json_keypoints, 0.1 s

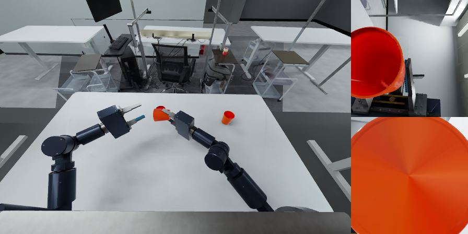R 543 48 201, 63 78 -4, 8 -11 -99, 57. L 534 170 234, 57 -82 0, -1 -1 100, 82. Base. Head 0 52. Camera 153 0 675, 62 0 -78, 0 -100 1
{"right": {"points": [467.5, -45.3, 205.3, 539.7, 52.3, 239.1, 546.1, 43.5, 162.6]}, "left": {"points": [465.3, 267.9, 234.5, 533.8, 169.2, 285.0, 534.4, 169.9, 183.4]}, "base": [0.0, 0.0, 0.000], "head": [0.000, 0.907]}

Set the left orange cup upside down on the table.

{"right": {"points": [472.4, -35.3, 204.1, 537.3, 67.2, 203.8, 543.1, 57.1, 169.7]}, "left": {"points": [458.2, 277.3, 233.7, 526.8, 178.7, 283.9, 527.2, 179.4, 182.6]}, "head": [0.000, 0.905]}
